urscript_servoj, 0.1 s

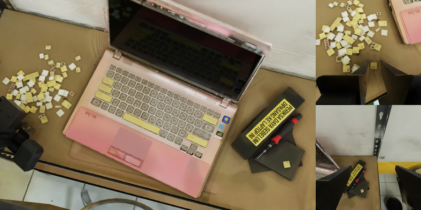R joints 0 71 73 -44 -1 0, 356 -311 263, 74 1 -67, 0 -100 -1, 85. L joints 23 70 28 -27 22 43, 240 340 24, 45 -22 -86, -42 -91 1, 20. Camera 127 -4 877, 27 7 -96, 25 -97 0
servoj([-0.0070, 1.2432, 1.2747, -0.7670, -0.0148, 0.0035]) # right
rq_move(3) # right
servoj([0.3964, 1.2198, 0.4882, -0.4730, 0.3869, 0.7536]) # left
rq_move(197) # left

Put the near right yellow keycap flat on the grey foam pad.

servoj([0.3955, 1.2407, 0.4792, -0.4460, 0.3887, 0.7629]) # left
